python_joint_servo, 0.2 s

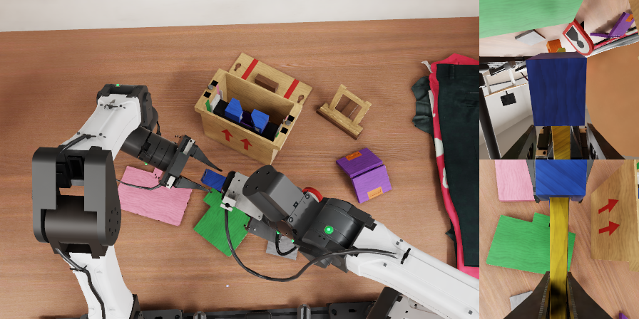R joints 51 73 53 -36 8 -17, 221 -2 171, 46 36 -81, 85 -46 27, 12. L joints -6 118 81 -91 61 -33, 268 77 154, -38 -85 -37, 83 -49 26, 41. Camera 24 31 896, 36 -1 -93, -4 -100 0
right.servo_j([0.898, 1.270, 0.919, -0.621, 0.135, -0.297])
right.gripper.move(0.012)
left.servo_j([-0.101, 2.068, 1.422, -1.582, 1.070, -0.567])
left.gripper.move(0.041)

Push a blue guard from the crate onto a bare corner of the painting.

right.gripper.move(0.000)
left.servo_j([-0.093, 2.092, 1.410, -1.576, 1.090, -0.553])
